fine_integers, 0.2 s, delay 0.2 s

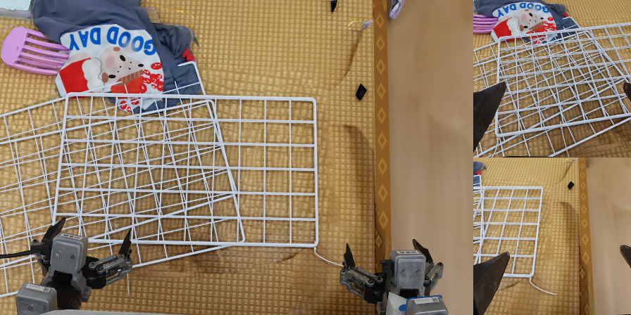R 293 -218 228, 76 9 -64, 12 -99 1, 101. L 294 216 235, 80 -10 -59, -13 -99 0, 101. Camera 99 -9 1203, 31 2 -95, 6 -100 0
29335,-21786,22812,-28019,-1709,-13135,10140,29440,21581,23516,27455,-1780,14009,10140

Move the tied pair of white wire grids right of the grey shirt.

34661,-17912,23331,-29177,-1346,-10615,10052,29440,21581,23516,27455,-1780,14009,10140
